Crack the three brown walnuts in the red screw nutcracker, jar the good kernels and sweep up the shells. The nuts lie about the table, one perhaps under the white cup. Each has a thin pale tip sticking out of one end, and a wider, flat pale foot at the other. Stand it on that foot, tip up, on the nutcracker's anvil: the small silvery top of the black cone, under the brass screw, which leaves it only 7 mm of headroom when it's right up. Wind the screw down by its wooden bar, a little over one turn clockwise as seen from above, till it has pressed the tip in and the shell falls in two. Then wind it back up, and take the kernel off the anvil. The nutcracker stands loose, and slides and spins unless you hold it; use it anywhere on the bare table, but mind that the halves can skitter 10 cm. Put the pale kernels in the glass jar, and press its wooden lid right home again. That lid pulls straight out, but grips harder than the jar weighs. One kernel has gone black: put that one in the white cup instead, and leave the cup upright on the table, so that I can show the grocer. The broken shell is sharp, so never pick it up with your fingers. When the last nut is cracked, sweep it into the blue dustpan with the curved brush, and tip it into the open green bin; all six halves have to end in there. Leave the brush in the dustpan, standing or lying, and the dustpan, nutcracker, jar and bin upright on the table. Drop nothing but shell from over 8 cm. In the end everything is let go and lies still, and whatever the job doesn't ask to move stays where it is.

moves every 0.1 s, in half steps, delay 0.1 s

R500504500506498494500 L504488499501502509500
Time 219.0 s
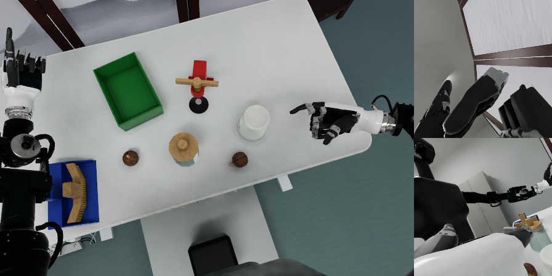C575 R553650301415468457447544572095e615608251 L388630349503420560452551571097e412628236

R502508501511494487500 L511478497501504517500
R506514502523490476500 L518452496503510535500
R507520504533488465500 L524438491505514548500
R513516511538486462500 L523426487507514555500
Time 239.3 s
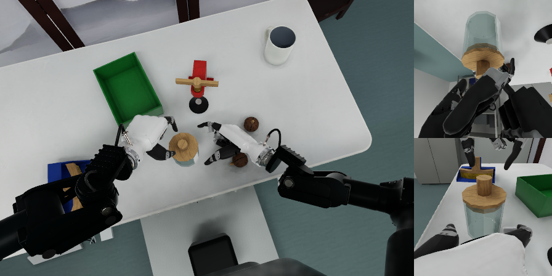C575 R492686300409534477476501597090e594637256 L475667297564576493511500599050e399603234

hold
R477502494
R455504489
R449500487
R457496490
R471496492
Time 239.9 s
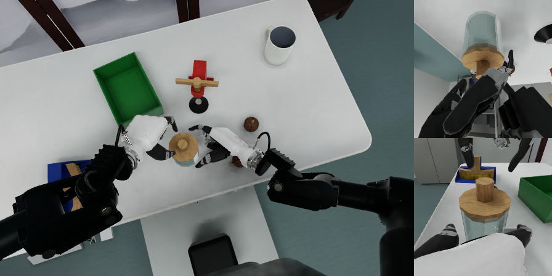C575 R485687298409534477476501597090e591639257 L475667297564576493511500599050e399603234

R480496496e489516490
R492498499500500500466e496512488
R497504495498500499466
R499504497498500499484
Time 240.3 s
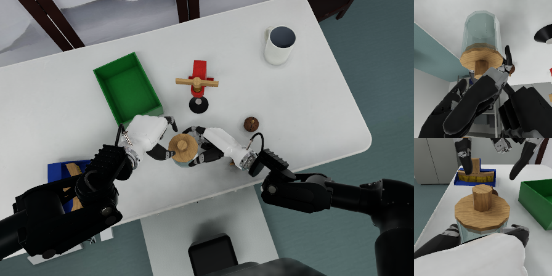C575 R482686298409534477476500597078e588641256 L475667297564576493511500599050e400603234

R501504498498500499484
R501502498500500500484
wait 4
L509512497500502500500
L517524493499504502500
L520534492
L518534496
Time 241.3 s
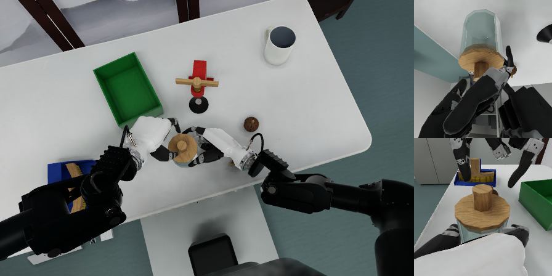C575 R482686298409534477476500597078e588641256 L477669297564577493513499599050e401604235

L512528496e516494516
L508520496e513484513
L505500504503502499460
L504498501501502498460
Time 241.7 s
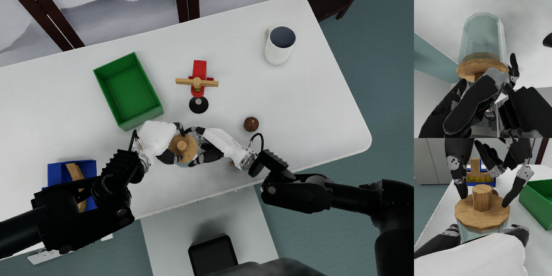C575 R482686298409534477476500597078e588641256 L479674296564576492513500599023e403604237

L500500500500500500489
L497500501500500500489
L497500501500500500489
hold
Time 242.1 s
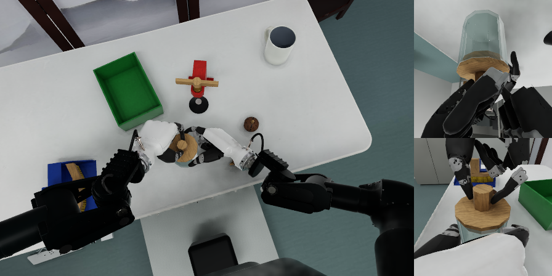C575 R482686298409534477476500597078e588641256 L479674296564576491514500599023e403604237

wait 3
L500488500
L500476500
L501466503
L501462503e503458503
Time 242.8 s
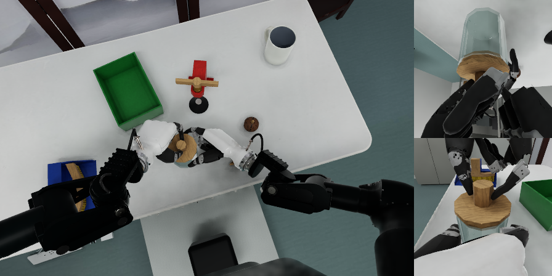C575 R481686297409534477475500597076e588642256 L479671296564576491513500599023e403602237

L500466500e505452504
L503460503
L504476501
L502494501
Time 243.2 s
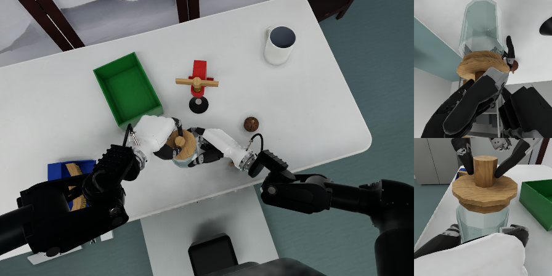C575 R481686297409534477475500597076e588642256 L479665296564576492513499599023e403595237

hold
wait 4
L485500501500498500490
L468500506500494500490
L427500516499488502490
